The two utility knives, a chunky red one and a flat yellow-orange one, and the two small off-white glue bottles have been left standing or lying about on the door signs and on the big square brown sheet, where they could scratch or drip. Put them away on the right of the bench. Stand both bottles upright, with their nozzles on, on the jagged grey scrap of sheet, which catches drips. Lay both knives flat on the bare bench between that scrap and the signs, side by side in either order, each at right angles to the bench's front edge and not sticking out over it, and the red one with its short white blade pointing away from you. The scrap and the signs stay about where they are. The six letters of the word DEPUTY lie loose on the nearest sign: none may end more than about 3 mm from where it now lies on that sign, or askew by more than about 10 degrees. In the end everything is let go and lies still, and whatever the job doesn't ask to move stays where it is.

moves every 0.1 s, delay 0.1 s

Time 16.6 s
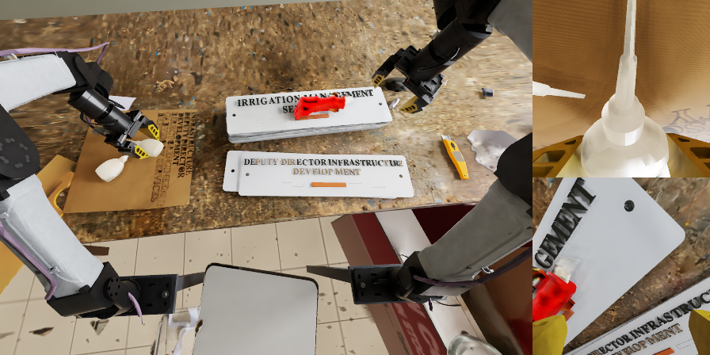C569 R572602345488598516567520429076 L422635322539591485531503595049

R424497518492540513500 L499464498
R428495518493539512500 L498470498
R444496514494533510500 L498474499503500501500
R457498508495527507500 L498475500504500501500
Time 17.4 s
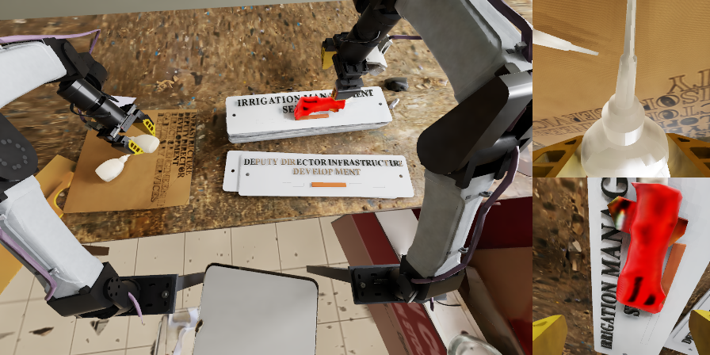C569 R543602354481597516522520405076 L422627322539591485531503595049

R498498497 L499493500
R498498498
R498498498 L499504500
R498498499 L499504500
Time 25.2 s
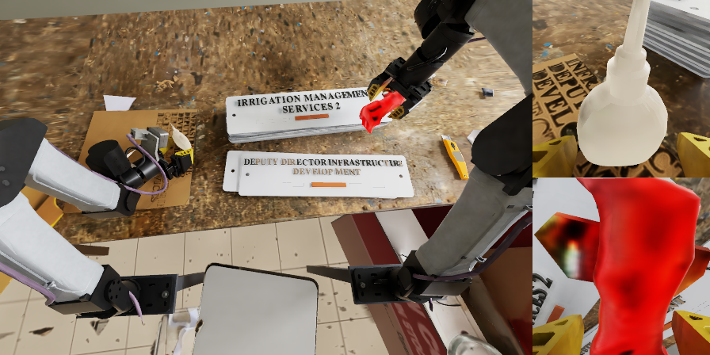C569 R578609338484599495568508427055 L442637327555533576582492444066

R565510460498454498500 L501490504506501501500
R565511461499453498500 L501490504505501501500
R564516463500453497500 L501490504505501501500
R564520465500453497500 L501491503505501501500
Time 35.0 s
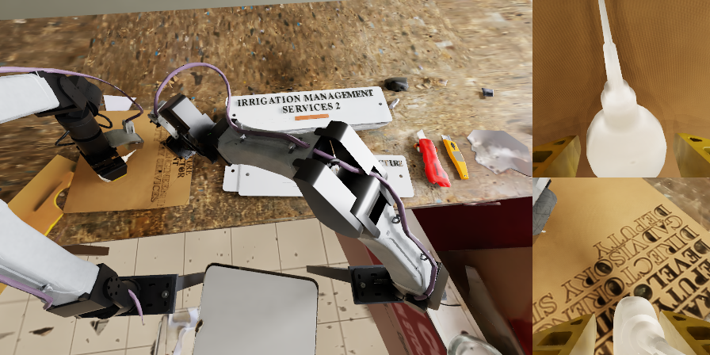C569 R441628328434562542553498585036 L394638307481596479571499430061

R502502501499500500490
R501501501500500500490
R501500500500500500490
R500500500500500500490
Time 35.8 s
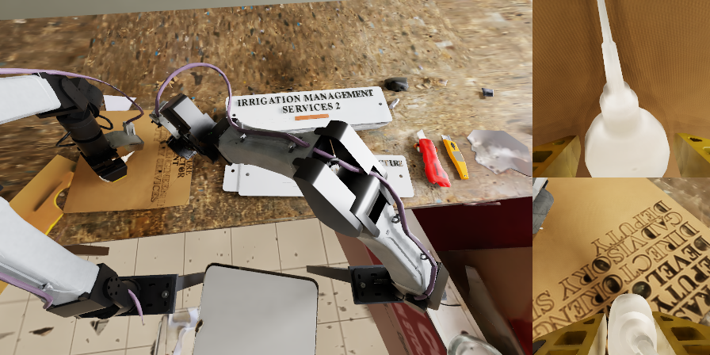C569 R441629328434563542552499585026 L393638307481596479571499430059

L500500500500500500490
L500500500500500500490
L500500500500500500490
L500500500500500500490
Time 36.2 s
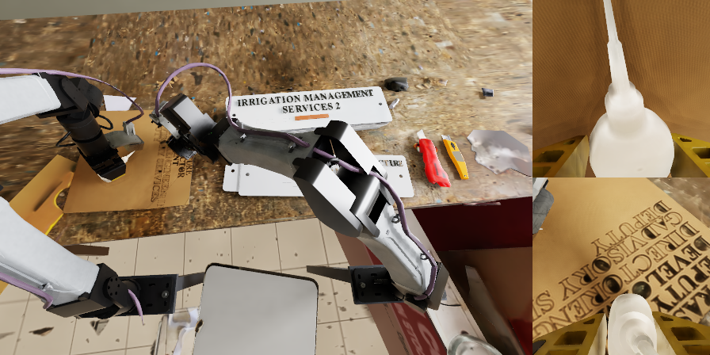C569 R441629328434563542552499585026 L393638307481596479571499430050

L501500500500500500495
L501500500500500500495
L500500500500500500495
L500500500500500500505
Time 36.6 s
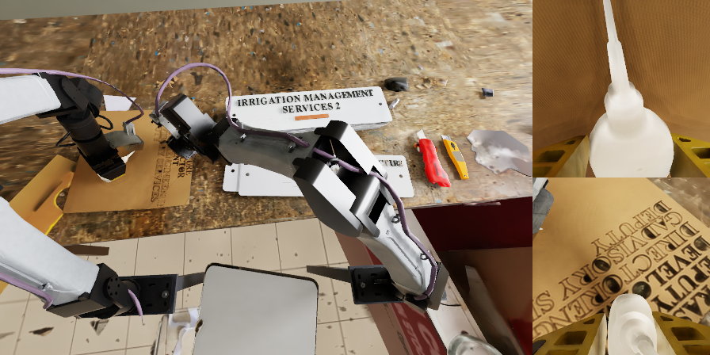C569 R441629328434563542552499585026 L393638307481596479571499430050

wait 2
R500493500 L500493500
R500486500 L500486500
R501473500 L500473500
R500459500 L500460500
R499453500 L500457500
R499448501502500503500 L501458498
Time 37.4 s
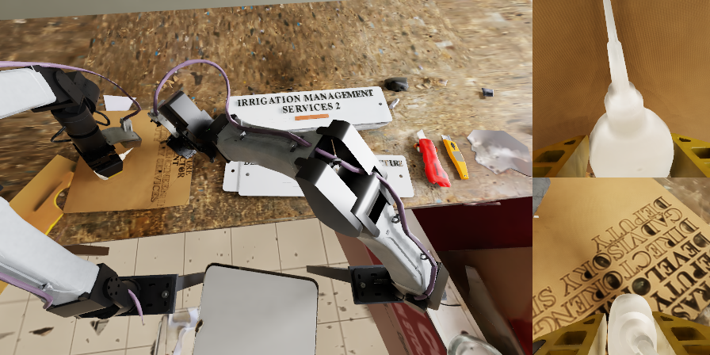C569 R441626328436566540552499585026 L393632308481596478571498430050

R500455501502500503500 L502468495
R500460500503500504500 L502477495
R499462500503500505500 L502483495
R499462501504500505500 L501485498
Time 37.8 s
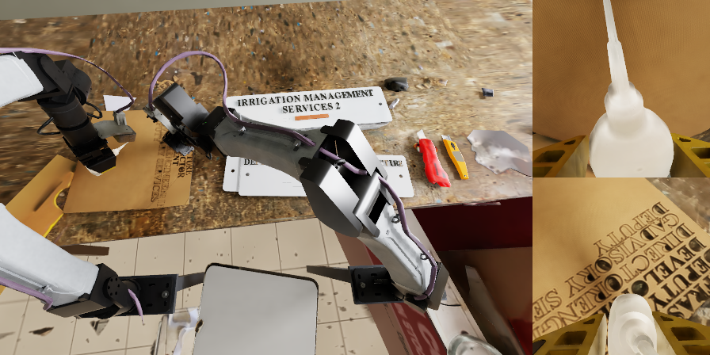C569 R441625328437567539552499585026 L393628307481595477571498430050

R499461501504500505500 L500485500
R498461501504500506500 L500485500
R498463502504500506500 L500487501
R498471502503500505500 L500490501
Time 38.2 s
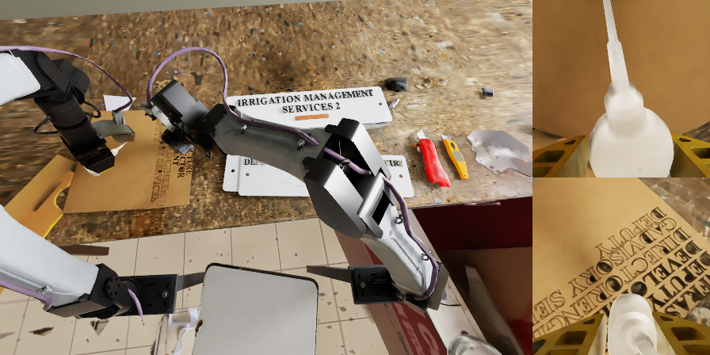C569 R442619328436565540552499585026 L393625307481596478571498430050

R498486501502500503500 L500496500
hold
R499507501
R499508501
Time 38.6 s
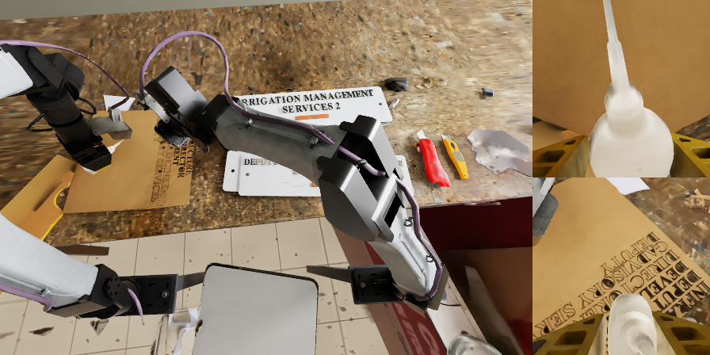C569 R441613328434562542552498585026 L393624307480596479571499430050

R499508501
R499508500
R500509500
R500509500
R501509500
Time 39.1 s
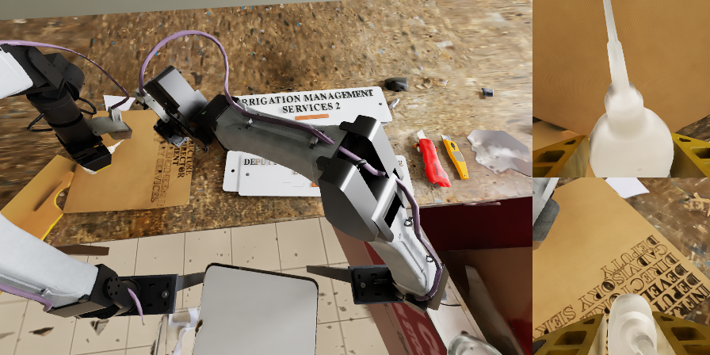C569 R441613328433561542552498585026 L393624307480596479571499430050

R501510499
R501510499
R519504499499504498500 L507500502503501496500
R537498499499508498500 L513499505507501492500
R563486499499514498500 L521498507512501486500
R574454505502519503500 L527495510516502482500
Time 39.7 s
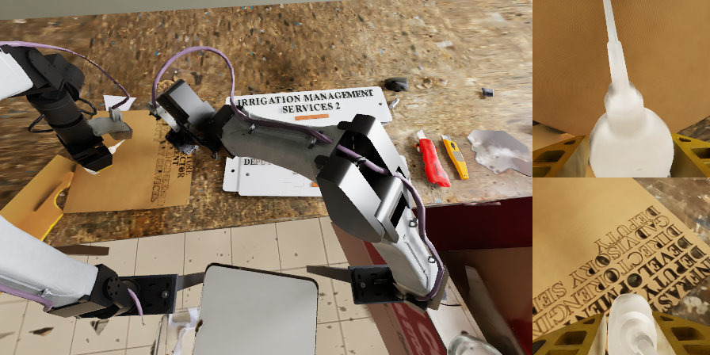C569 R451625325441570540555498584026 L395624307484597482571498430050

R577429511507522509500 L532494513519502479500
R576424513509523511500 L534494516521502477500
R578438510508523509500 L536496516522502476500
R581456506505523506500 L537497517523503475500
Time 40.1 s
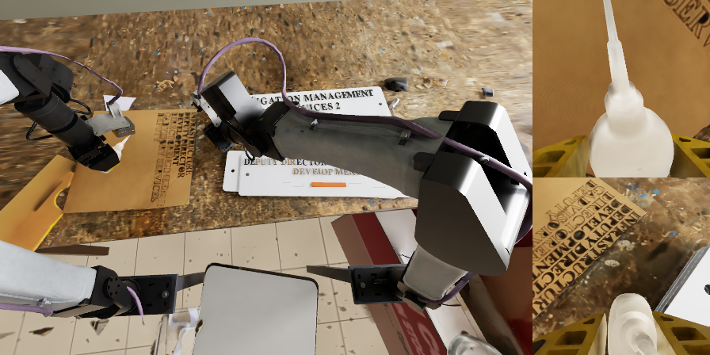C569 R477609326448566554571498571026 L404623308503600498570497429050

R584469503503523503500 L538496518524503475500
R586472502503523503500 L538495520525503475500
R587472502503523503500 L538494521525503475500
R588472501503523502500 L538493522526503474500
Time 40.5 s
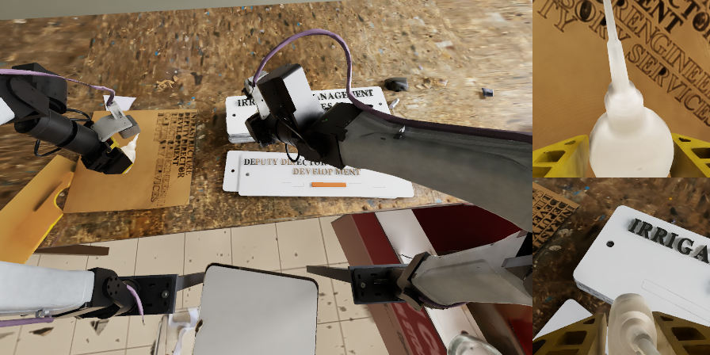C569 R505604327460565565584498554026 L415624309524596515568495427050

R589476500503523502500 L538492523526503474500
R590482497502523500500 L538491523527503474500
R591488494500522500500 L537490525528503474500
R590491493499522499500 L537488525528503474500
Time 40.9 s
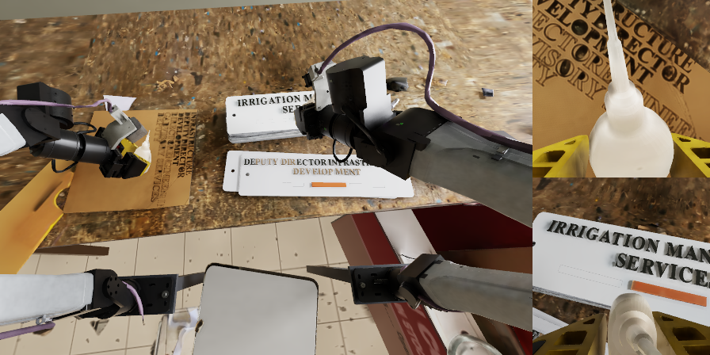C569 R533598329476562575595498532026 L425627311544584531566493425050

R589494493499521499500 L537487526529503474500
R587496492499520499500 L537485526529503474500
R584499492499518500500 L535486525528503475500
R583501492499517500500 L532485525527504477500
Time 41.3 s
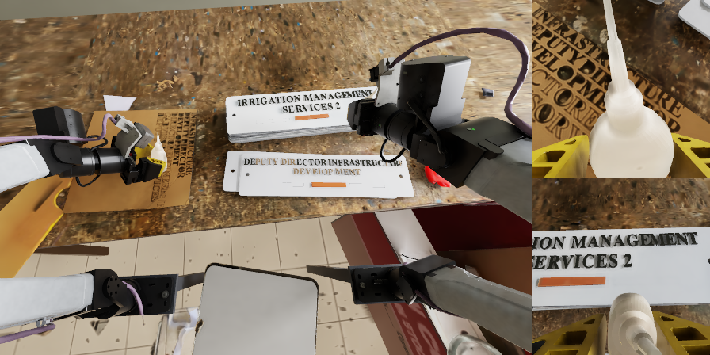C569 R564597329496562579600498506026 L434629313560566546565493425050

R580502491499516500500 L525490523524504481500
R578502491499515499500 L520497519520504485500
R576503491499514499500 L514500515515503489500
R576503491500514499500 L510501512513503493500
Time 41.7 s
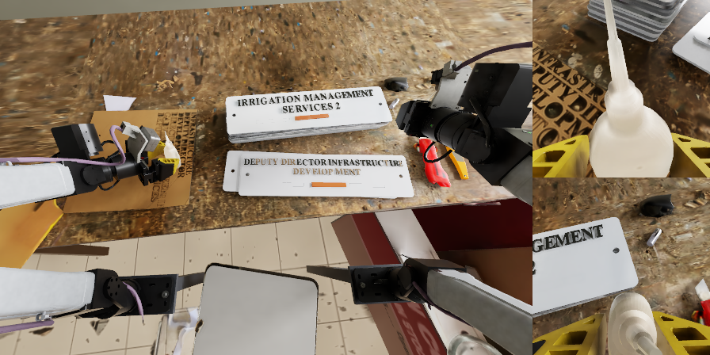C569 R593599327515563576598498482026 L440633317568551554565494424050

R576506494501514500500 L507500510511503495500
R575509497501514500500 L506502507509504496500
R575508500502514499500 L506502505507504496500
R577503503503514498500 L506503503506504497500
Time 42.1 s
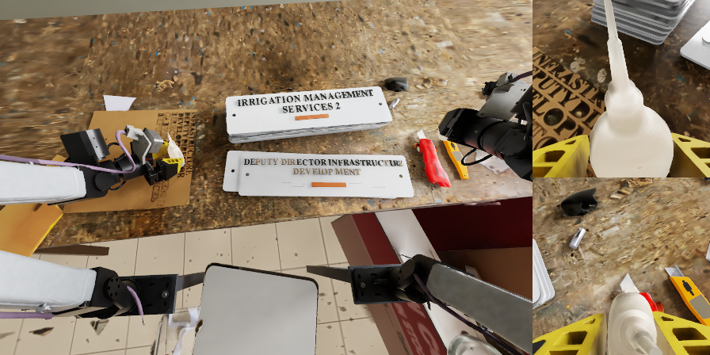C569 R620606323529567569592499462026 L440634319569546556564498423050

R580496507505514497500 L505503501504503497500
R583493509506515496500 L505503500503502497500
R583495509506515495500 L504503499502502498500
R583499507505515495500 L504502498501502498500
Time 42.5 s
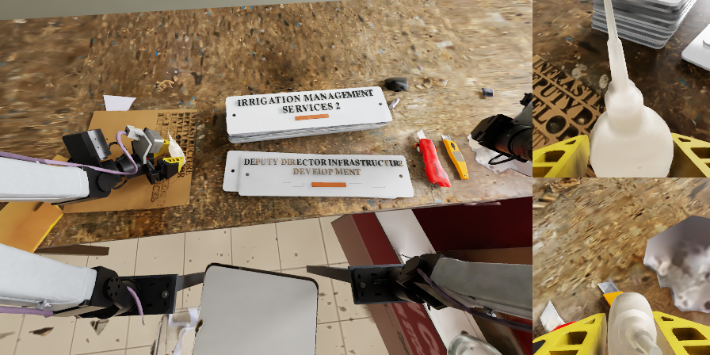C569 R647611323542567562583499445026 L441634320569544557564500423050

R583503506504516496500 L504502498501502498500
R584505505504517496500 L504503498501502498500
R579508504504517496500 L504502498
R573511502503517496500 L503502497
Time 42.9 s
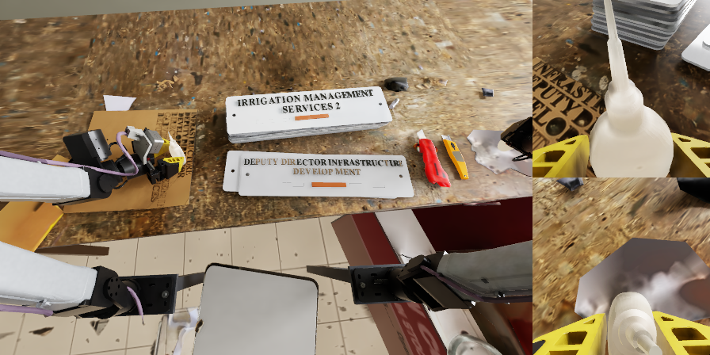C569 R670617324551566555575499433026 L441634320570543557563500422050

R554514501503513497500 L503502497
R540515502503510497500 L502502497
R522513502503507497500 L502502497
R513511504503505497500 L502502497
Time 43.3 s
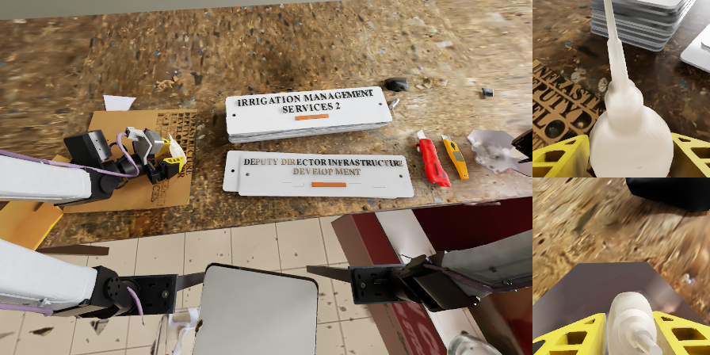C569 R685627324557566549566498425026 L441634320571542557563501422050

R509505504503503497500 L502502498
R506506502502503498500 L501502498
R503506500 L501502498
R502506499 L500502498
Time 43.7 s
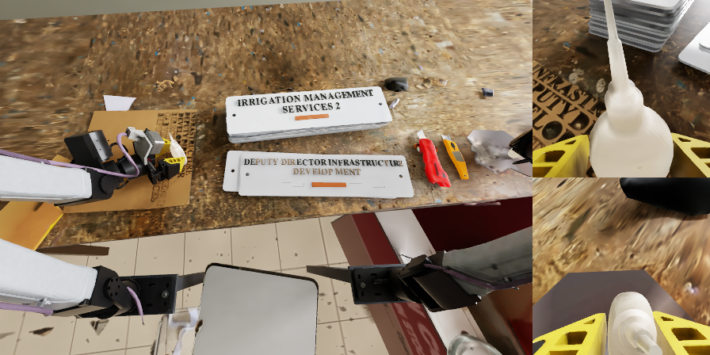C569 R688629325560562550565498424026 L442634320571541557562501422050

R500506498 L500502499
R499506497 L500502499
R499506497499502502500 L500502499
R499506497499502502500 L500502499
R499506497 L500502499
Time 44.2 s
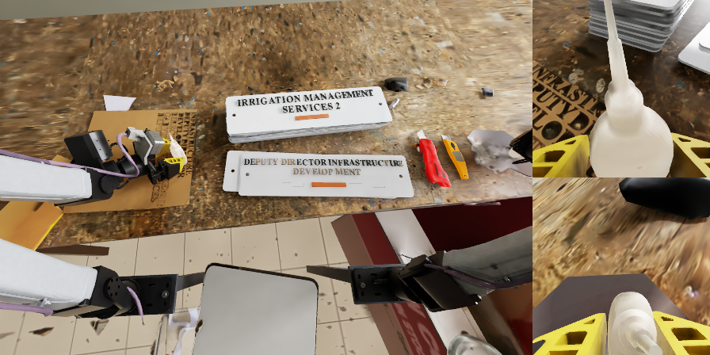C569 R688629325561561550565498424026 L442634320571541557562500422050

R499506497 L500502499
R499506498 L500502499
R499506498
R499506498
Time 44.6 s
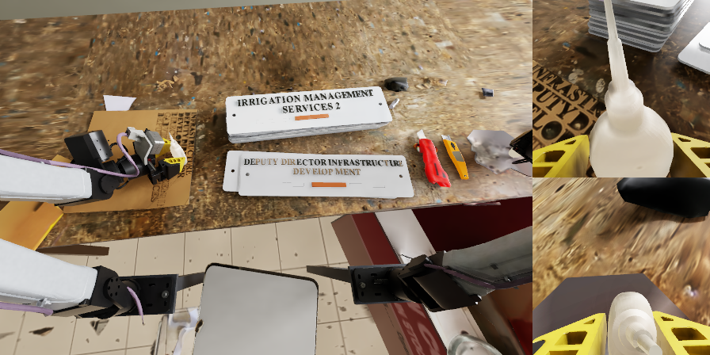C569 R689629325561561550564499423026 L442634320571541557562500422050

R499505498
R499505498
R498504498498501501514 L500500499499500500519
R498502498 L500500499499500500519
R498500498 L499497501501500500512
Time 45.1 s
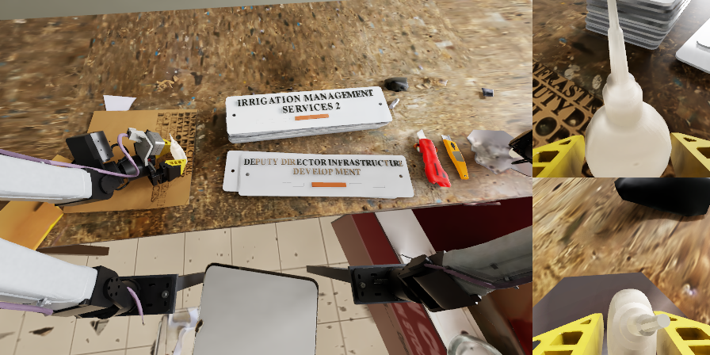C569 R689631324561563547563498422039 L443637317572544554562494422067

R500492501501499499491 L497490507506500502500
R501487503503499498500 L497489509507500502500
R501486504503498498500 L497488509508500502500
R500486504503498498514 L497488510508500502500
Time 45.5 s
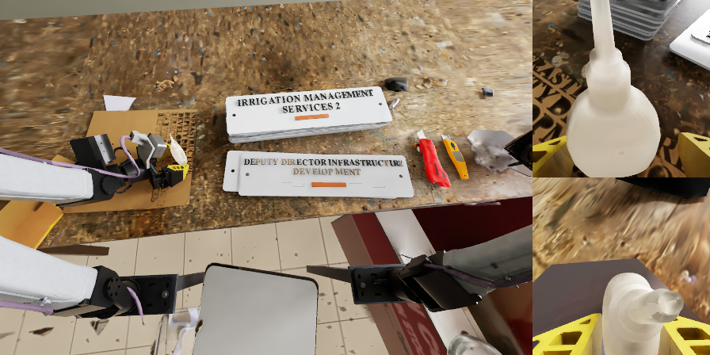C569 R688632323561565546562497422031 L443638317572545553562492422067

R500486505503498498514 L497488510508500502500
R500486505503498498508 L497488509507500502500
R500486504503498498500 L497490508506500502500
R501487503503499498500 L498491507505500501500
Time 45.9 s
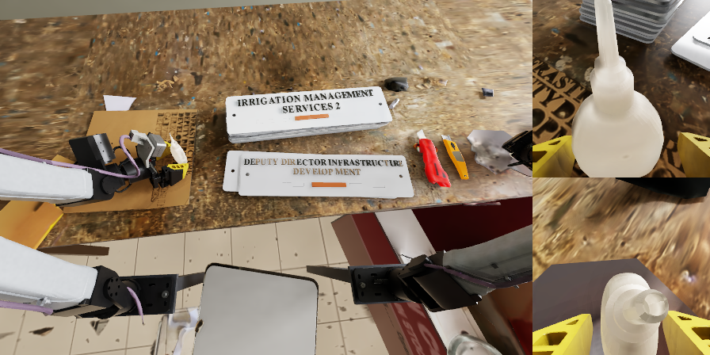C569 R688633323561565546562497422044 L442636318572543554562495422067

R501487503502499498500 L498493506504500501500
R501487503502499498500 L499496503
R502488502
R502492502
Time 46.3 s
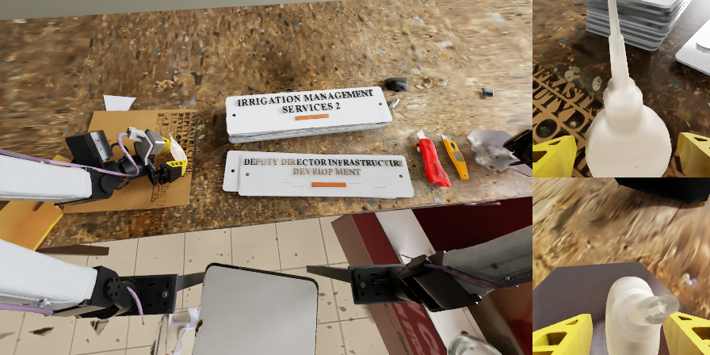C569 R688630324561564548563498422044 L442634319572542556562499422067

R501497501
hold
hold
R493491495 L491493493
R486481489 L482485486
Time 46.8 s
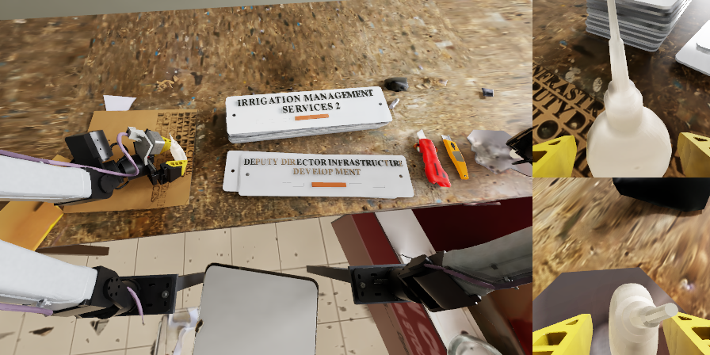C569 R688629324561563548563498422044 L442634319571542556562499421067

R469471484500498500500 L473472479496496501500
R458465483500496500500 L471464473492493501500
R441470486500491501500 L475457471485487502500
R428478493500486503500 L478455470478481503500
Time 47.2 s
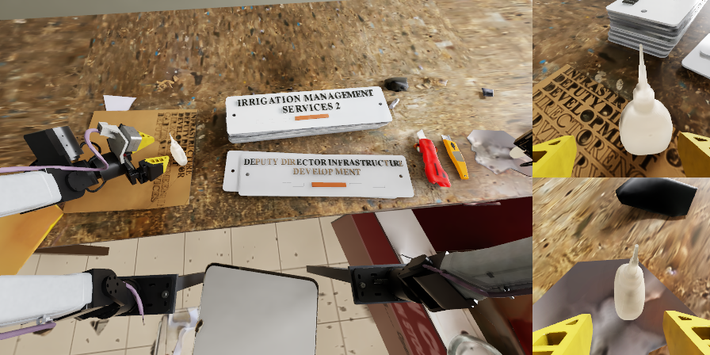C569 R678616318562560551565498424044 L431619316564543564569505427067

R416489498499482504500 L479457471471475504500
R412494499498481505500 L476460472466469503500
R411497500498480505505 L472465471463465503500
R411497499498480505505 L471468469462463503500
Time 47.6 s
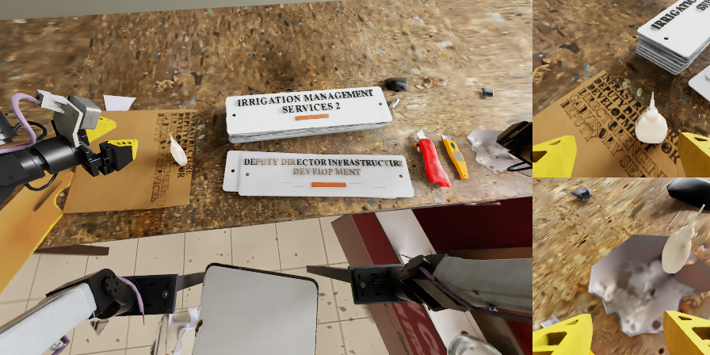C569 R651608317550559563578500437046 L423595312544556571584504446067

R412499502498480504500 L470468468462462503500
R412501504498481505500 L470467467463462504500
R413504510497481505500 L470468467464462504500
R416506514497483505500 L470473467464463504500
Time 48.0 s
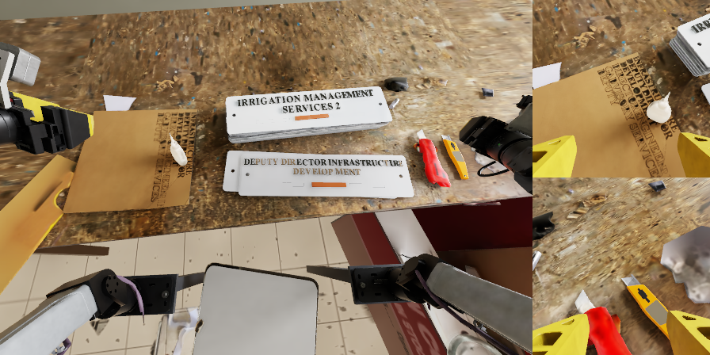C569 R622603320533557576591502459048 L415574307517573567597500475067

R418508515496485505505 L474486469468468503500
R421509513496487505505 L478495471472474503500
R423509508496489504500 L486508474478482502500
R425508504496490503500 L491513481483488501500
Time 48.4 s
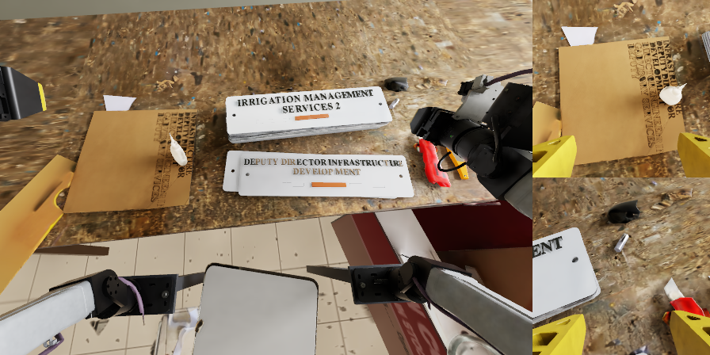C569 R593602327512557581598505482053 L409564302499585553600501500067

R425507498497491502500 L495515487487492500500
R426506494498492502500 L496512492491495500500
R427504488499492502500 L496509496493496500500
R429504484499492501500 L497507498495497500500
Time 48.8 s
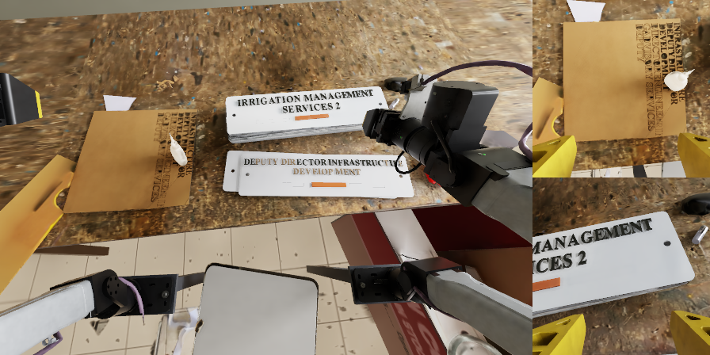C569 R567602326497558582600506499053 L409566299497588547600501504067

R431505479499492501505 L497506499496498500500
R432506475500491501505 L499504500
R432509476500491501500
R431511478500490500500
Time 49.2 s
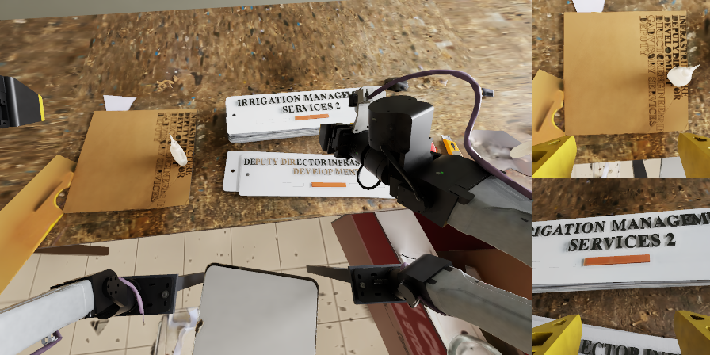C569 R538602317479556580598508520057 L408568298496590543600501506067

R427512486501489500500
R423506493502489501500
R419501501504489504500
R416500504505488505500
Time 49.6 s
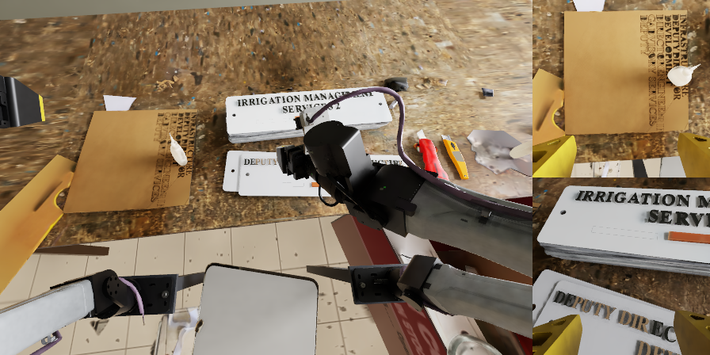C569 R516607310467558574593507536057 L408568298496590543600501506067

R415503504505487505500
R413506503504486504500
R411509501504484503500
R410511500504483503500
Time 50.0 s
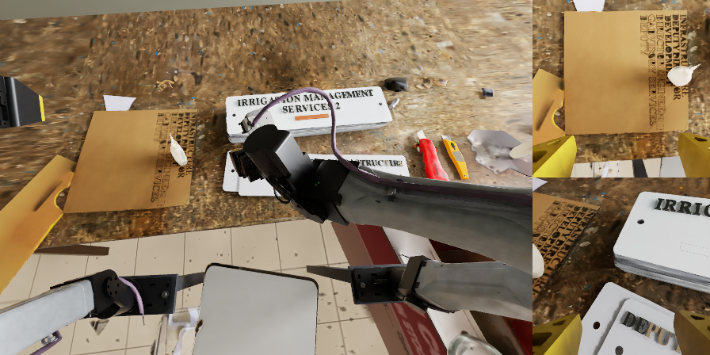C569 R486609310452555569585509552057 L408568298496590543600501506067

R414515498503482502500
R418518497503483502500
R433517497502486501500
R447517496502488500500
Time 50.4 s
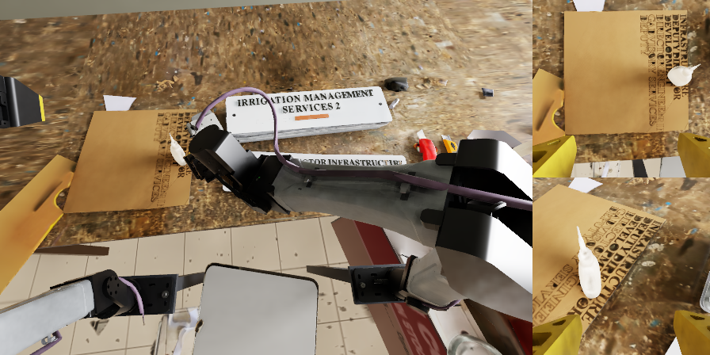C569 R460612310439551561574510566057 L408568298496590543600501506067

R469514496501492499500
R484512498501496499500
R492512498
R493512499
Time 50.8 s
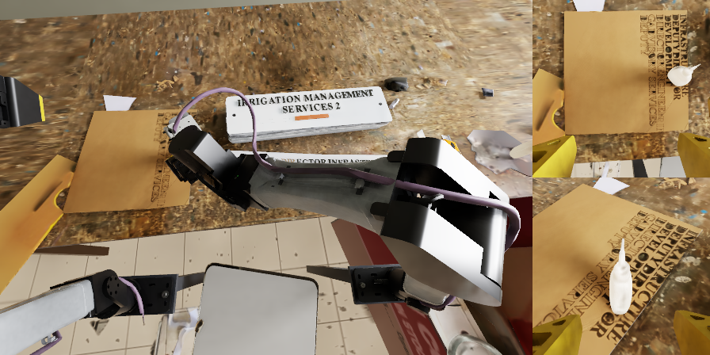C569 R454613310435550558570510570057 L408568298496590543600501506067

R494512499
R494512499
R495511498
R496507499
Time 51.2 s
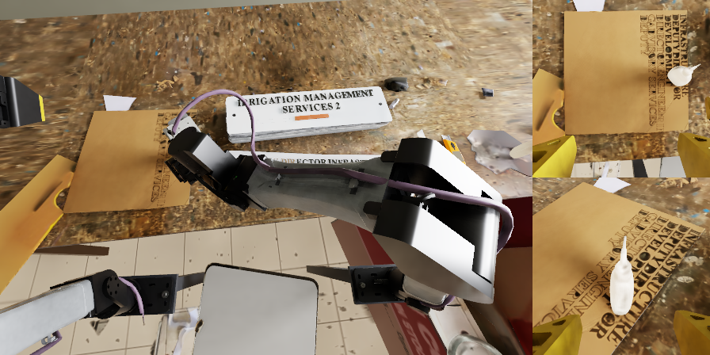C569 R454615310435551557570510571057 L408568298496590543600501506067

R498502500
R499498502
R500498502
hold
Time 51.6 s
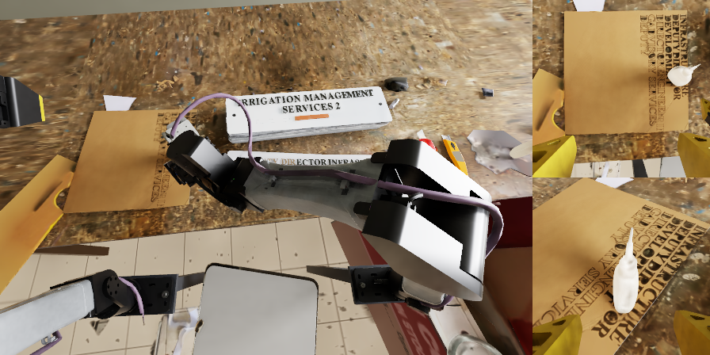C569 R453616309435551557570509571057 L408568298496590543600501506067

hold
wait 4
R494510505500502500500
R487519509500504500500
R480527514499506500500
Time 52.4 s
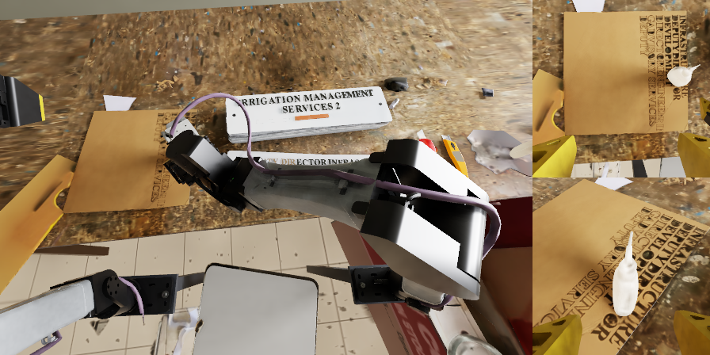C569 R451617311436550558571509570057 L408568298496590543600501506067

R479530515499506499500
R481523514499505500500
R484516513499503501500
R489511510
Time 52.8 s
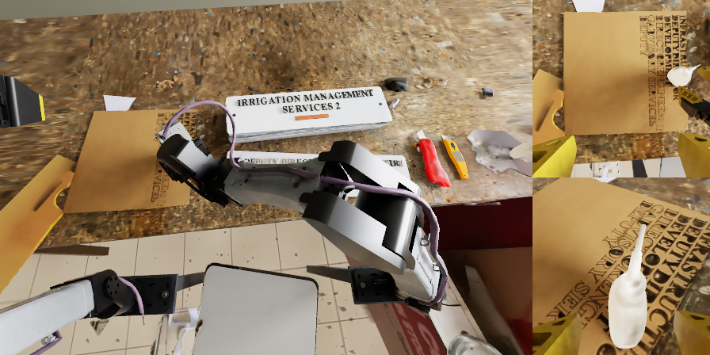C569 R444626316439550561573508567057 L408568298496590543600501506067

R492509509
R497508506498502499495
R500508504498501499495
R503508502497501498490
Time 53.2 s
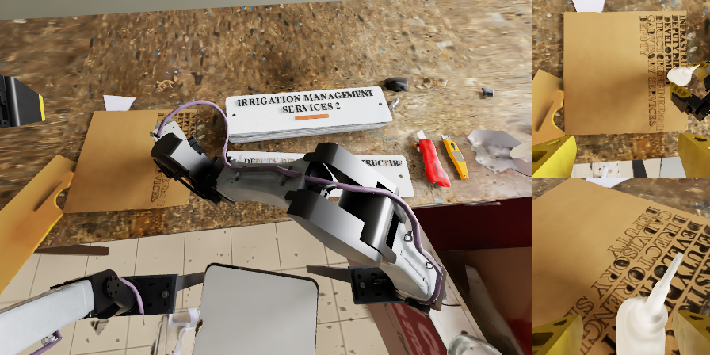C569 R440626318438548562573508567053 L408568298496590543600501506067

R504508502497501498490
R503508501497501498490
R503508501497501498490
R503508500497501499490
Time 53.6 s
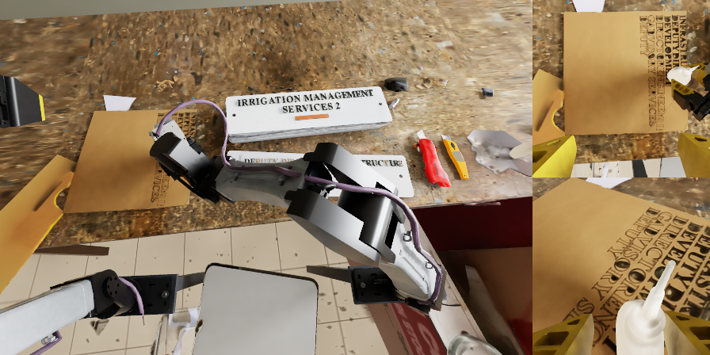C569 R440626318438549561574508567038 L408568298496590543600501506067

R503507500498501499490
R502504501499500500490
R502502500499500500490
R501494500500500500490
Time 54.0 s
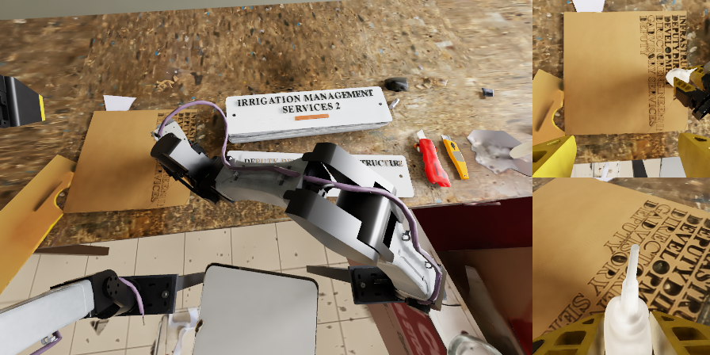C569 R441628318439551561574509566026 L408568298496590543600501506067

R501487500500500500490
R501474499500500500495
R501461499500500500495
R501454499500500500495
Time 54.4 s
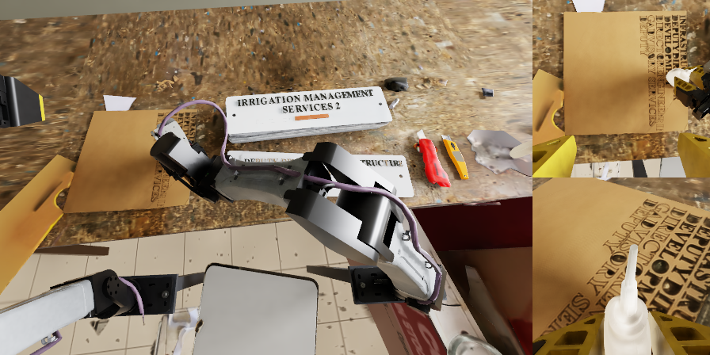C569 R441628318440553561575508566026 L408568298496590543600501506067

R501448499501499502505
R499449500502499504500
R498452501503499506500
R497458502504500506500
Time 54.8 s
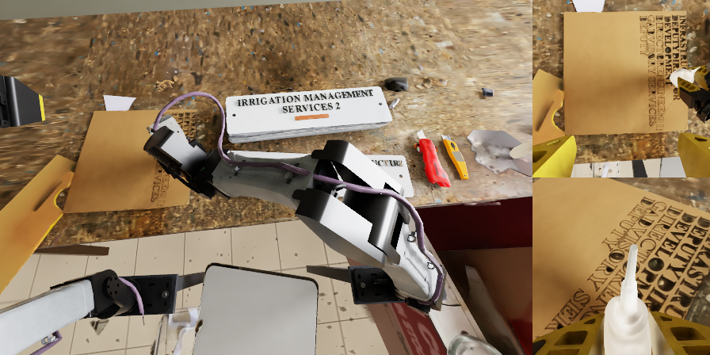C569 R442624317442556559575507566026 L408568298496590543600501506067

R497462501504500506500
R497462502504500506500
R496461502504500506500
R496463502504500506500
